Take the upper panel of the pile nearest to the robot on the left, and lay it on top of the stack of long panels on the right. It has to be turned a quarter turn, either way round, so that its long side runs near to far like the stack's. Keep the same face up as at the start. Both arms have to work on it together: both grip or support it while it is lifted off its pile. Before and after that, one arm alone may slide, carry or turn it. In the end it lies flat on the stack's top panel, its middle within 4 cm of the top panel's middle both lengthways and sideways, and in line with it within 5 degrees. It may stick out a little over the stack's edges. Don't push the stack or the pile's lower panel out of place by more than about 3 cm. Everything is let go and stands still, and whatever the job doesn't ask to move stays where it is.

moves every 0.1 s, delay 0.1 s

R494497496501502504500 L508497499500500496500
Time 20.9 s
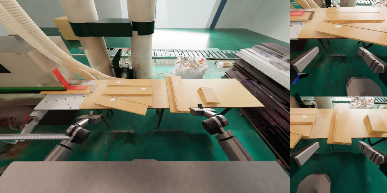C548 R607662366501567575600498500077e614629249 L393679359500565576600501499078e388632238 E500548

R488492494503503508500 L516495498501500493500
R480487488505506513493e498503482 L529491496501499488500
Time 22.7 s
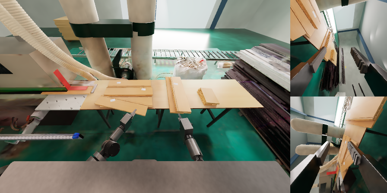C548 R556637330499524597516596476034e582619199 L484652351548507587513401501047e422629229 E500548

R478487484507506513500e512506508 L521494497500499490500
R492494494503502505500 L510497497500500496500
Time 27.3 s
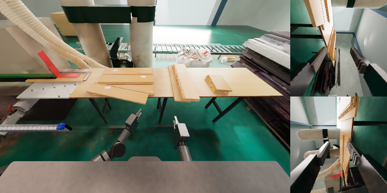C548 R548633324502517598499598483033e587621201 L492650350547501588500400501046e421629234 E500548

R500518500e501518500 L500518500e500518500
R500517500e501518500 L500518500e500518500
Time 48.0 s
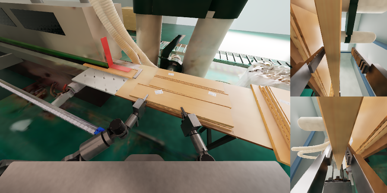C548 R560625339485501599501600499018e618628222 L505625364547500588500400500050e417625261 E500548

R510497506500504501490 L494500487
R519496511500507501490 L490502478
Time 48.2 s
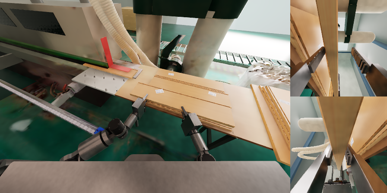C548 R562624340487501599501600499018e617628222 L504623362547499588499400499050e415626261 E500548

R526494515500508501490 L487501470
R534492519500511502490 L489504475
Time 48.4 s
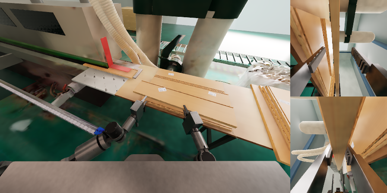C548 R568623344494502600500600498018e616628223 L501623355547499588499400499050e411628257 E500548

R540492522500513502490 L492503482
R549492525500515502490 L496502491
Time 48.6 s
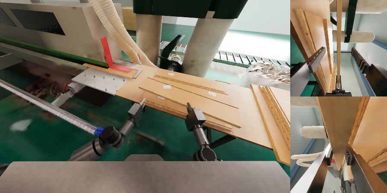C548 R574622348502502600499600498018e614629225 L499623352547499588499400499050e409630254 E500548

R556492526500517502490 L499502498e503502491
R559493523500518502490 Le504501492
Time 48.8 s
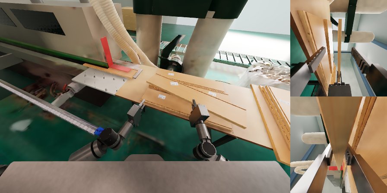C548 R586620354514502599498600498018e613630228 L499623350547499588500400499050e409630252 E500548

R560495521500518502490
R561497518500517502490
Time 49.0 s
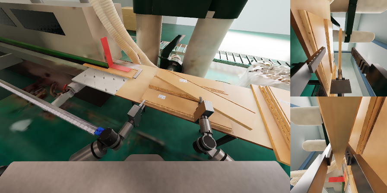C548 R603619360531503595496600498018e611630234 L499624350547499588500400500050e409630251 E500548

R562497514501517502490
R563498509501517502490
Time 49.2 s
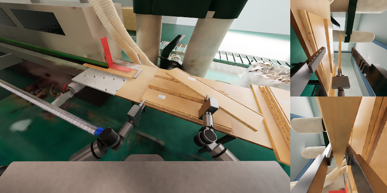C548 R613619362540503591495600499018e611630238 L499624350547499588500400500050e409630251 E500548

R563498506500517502490
R564498502500517501490
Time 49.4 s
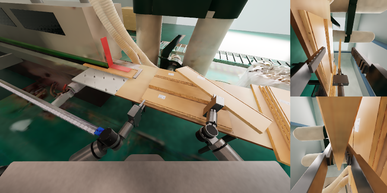C548 R627619364552504585493600500018e611630242 L499624350547499588500400500050e409630251 E500548

R564498500500516501490
R564498496500516502490
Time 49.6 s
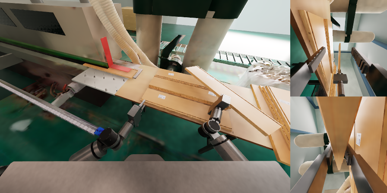C548 R641619364563505578492600500018e613629246 L499624350547499588500400500050e409630251 E500548

R563498492501516502490 Le503501495
R562498488501516502490 Le503501494
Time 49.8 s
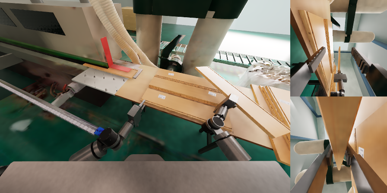C548 R656619363572506569491600501018e615629250 L499624350547499588500400499050e410630250 E500548

R563498485500516501490
R562498482500516501490
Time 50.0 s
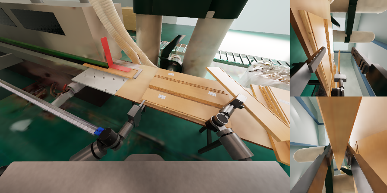C548 R670619360580507560490599502018e618628253 L499624350547500588500400500050e410631250 E500548

R560498480500516501490
R558499477500515501490
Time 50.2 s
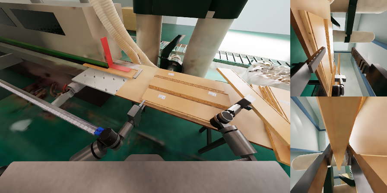C548 R687619355588508547489599503018e622626257 L499624350547500588500400500050e410631250 E500548

R556499474500515501490
R553500471501515501490
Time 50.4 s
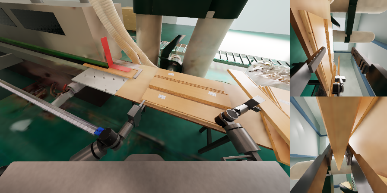C548 R696619351592509539489599504018e624625258 L499624350547500588500400500050e410631249 E500548

R551501470501514501490
R547501471500513501490
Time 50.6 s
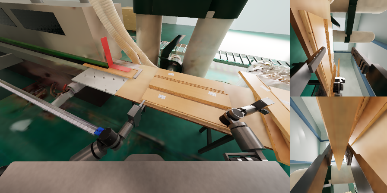C548 R707620344595510529488599506018e628623260 L499624350547499588500400500050e410631249 E500548

R543501473500512501490
R535501478500510501490
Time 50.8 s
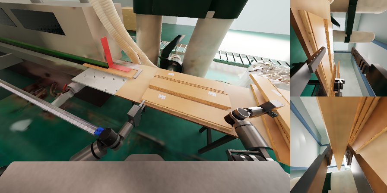C548 R717620338598511519488599506018e631621262 L499624350547500588500400500050e410631249 E500548

R529500481500508500490
R521499487500505500490
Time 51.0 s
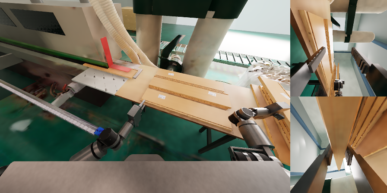C548 R726621332599512510488599507018e634619263 L499624350547500588500400500050e410631249 E500548

R514499491500504500490
R506500496
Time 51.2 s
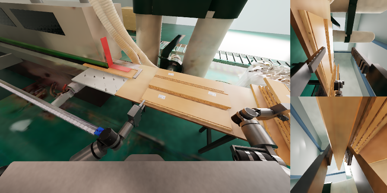C548 R729621331599512508487599507018e636619263 L499624350547500588500400500050e410631249 E500548

hold
hold
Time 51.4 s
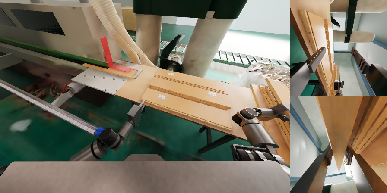C548 R730621330599512507487599507018e636618264 L499624350547500588500400500050e410631249 E500548

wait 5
R504505499
R507510497
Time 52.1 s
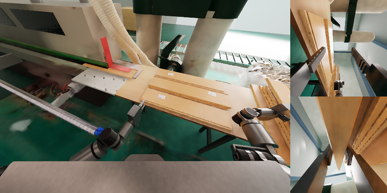C548 R730622330599512507488599508018e636618264 L499624350547500588500400500050e410631249 E500548

R505512498
R503512499
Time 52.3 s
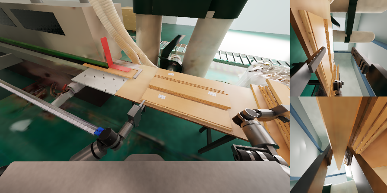C548 R732624329599512507488599508018e637618263 L499624350547500588500400500050e410631249 E500548

R501507499500500500540
R500502500500500501540
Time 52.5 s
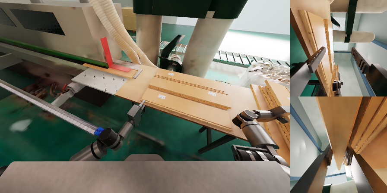C548 R732626329599511507488599508026e637618263 L499624350547500588500400500050e410631249 E500548

R500504500500500501540
R499506500500500502520
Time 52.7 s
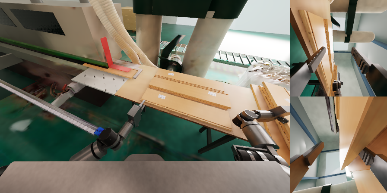C548 R732626329599512507488599508064e637618263 L499624350547500588500400500050e410631249 E500548

R499507500499500502507
R500508500500500502500
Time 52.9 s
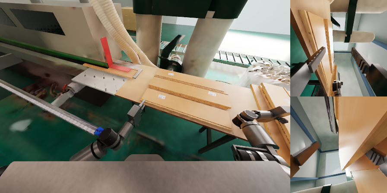C548 R732626329599513507487599508078e637618263 L499624350547500588500400500050e410631249 E500548

R500506500
R500505500
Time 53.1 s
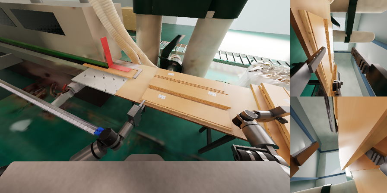C548 R732627329599513507486599508078e637618263 L499624350547500588500400500050e410631249 E500548

R500503500
R500502500
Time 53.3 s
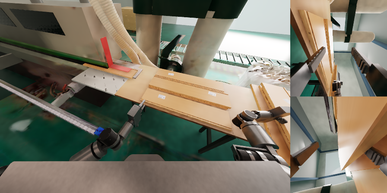C548 R732627329599513507486599508078e637618263 L499624350547500588500400500050e410631249 E500548

R500502500
R499503500
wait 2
R496501507
R491501514
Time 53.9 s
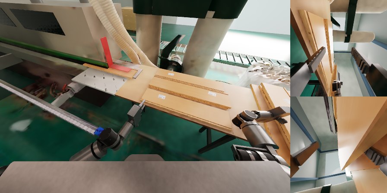C548 R732628330599514507486599508078e636618264 L499624350547500588500400500050e410631249 E500548

R487499520
R485499524
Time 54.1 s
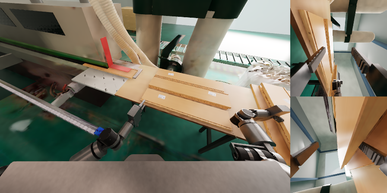C548 R730628333599514507486599508078e635617267 L499624350547500588500400500050e410631249 E500548

R493493521500500501500
R501486517
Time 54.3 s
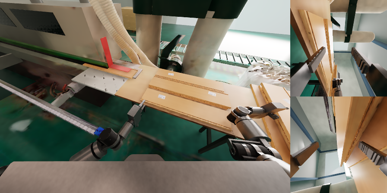C548 R727627339599514507485599508078e634615272 L499624350547500588500400500050e410631249 E500548

R506483513500500501500
R508484510500500502500
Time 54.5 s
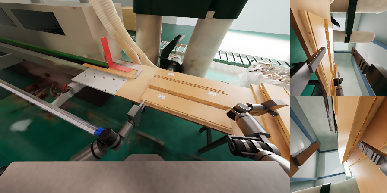C548 R728623342599515507484598508078e634612275 L499624350547500588500400500050e410631249 E500548

R512491502
R516497495
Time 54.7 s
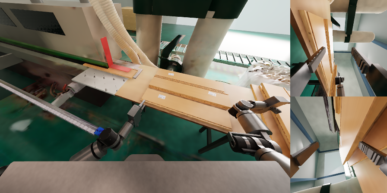C548 R730620343598516508483598508078e636611277 L499624350547500588500400500050e410631249 E500548

R518500491
R519500490
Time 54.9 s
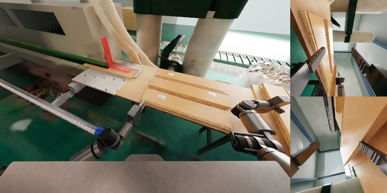C548 R733620342598516508483598508078e637610276 L499624350547500588500400500050e410631249 E500548

R517500491
R515501492
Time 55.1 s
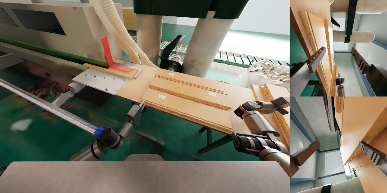C548 R737620340598516508483598508078e639610275 L499624350547500588500400500050e410631249 E500548

R508501495
R502500498
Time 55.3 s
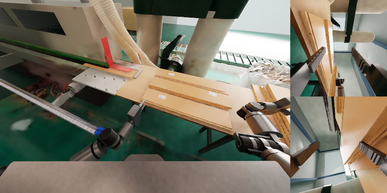C548 R740620339598516508483598508078e640609274 L499624350547500588500400500050e410631249 E500548

hold
hold
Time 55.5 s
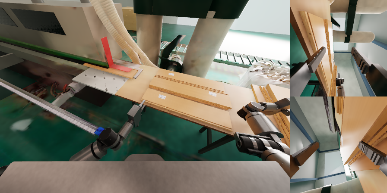C548 R740620339598516508483598508078e641609274 L499624350547500588500400500050e410631249 E500548

R494499503
R489497506
R484489508
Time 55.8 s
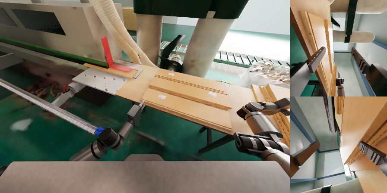C548 R738620339598516507483598508078e640610275 L499624350547500588500400500050e410631249 E500548

R480481509
R481476509
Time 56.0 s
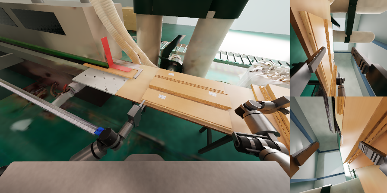C548 R735617340598516507483598507078e638610276 L499624350547500588500400500050e410631249 E500548

R484472509
R488478507
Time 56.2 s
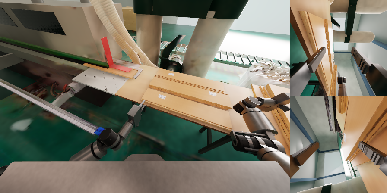C548 R730610343598516507483598507078e636609278 L499624350547500588500400500050e410631249 E500548

R492485504
R496493502
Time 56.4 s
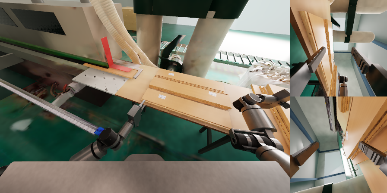C548 R729606344598516507483598508078e636609279 L499624350547500588500400500050e410631249 E500548

hold
hold
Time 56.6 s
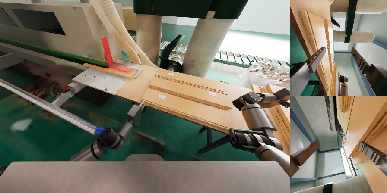C548 R728606344598516507483598508078e635609279 L499624350547500588500400500050e410631249 E500548

hold
hold
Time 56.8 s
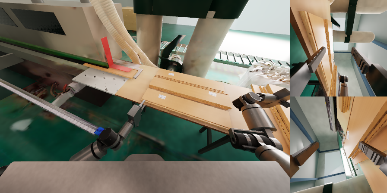C548 R728606344598516507483598508078e635609279 L499624350547500588500400500050e410631249 E500548

hold
hold
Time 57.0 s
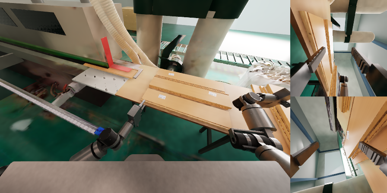C548 R728606344598516507483598508078e635609279 L499624350547500588500400500050e410631249 E500548

hold
hold
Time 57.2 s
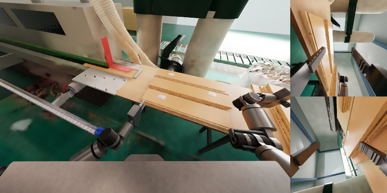C548 R728606344598516507483598508078e635609279 L499624350547500588500400500050e410631249 E500548

hold
hold
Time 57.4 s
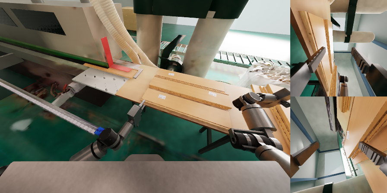C548 R728606344598516507483598508078e635609279 L499624350547500588500400500050e410631249 E500548

hold
hold
